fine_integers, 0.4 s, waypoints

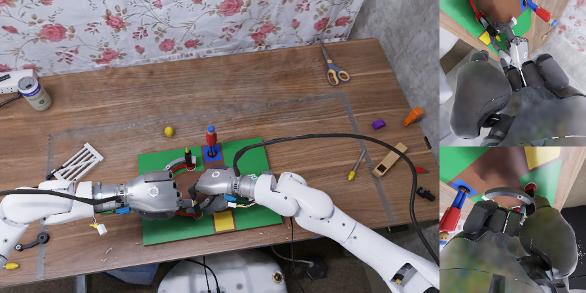R 414 37 88, -9 21 -97, -88 -48 -2, 23, tips -67 -148 224, -63 -180 226, -24 -140 128, -9 -151 127, 10 -155 115. L 378 93 207, 19 -26 -95, 29 -91 30, 31, tips -68 152 208, -67 193 209, -31 151 116, -11 156 108, 6 158 101. Camera 112 38 1037, 45 -8 -89, -17 -98 0
41358,3745,8788,-25827,15223,2831,2347,-6709,-14769,22423,-6301,-17995,22624,-2377,-14007,12761,-891,-15124,12686,1004,-15475,11525,37759,9265,20674,28059,4634,2098,3139,-6764,15243,20810,-6666,19259,20870,-3054,15118,11551,-1074,15589,10820,593,15822,10116

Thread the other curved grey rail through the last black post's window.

42368,2798,13056,-26342,14730,2628,2635,-6677,-14827,22407,-6275,-17923,22603,-2378,-14008,12759,-891,-15124,12686,1004,-15476,11525,37770,9270,20689,28062,4636,2104,3254,-6765,15249,20808,-6636,19189,20854,-3054,15119,11551,-1076,15592,10813,591,15826,10111
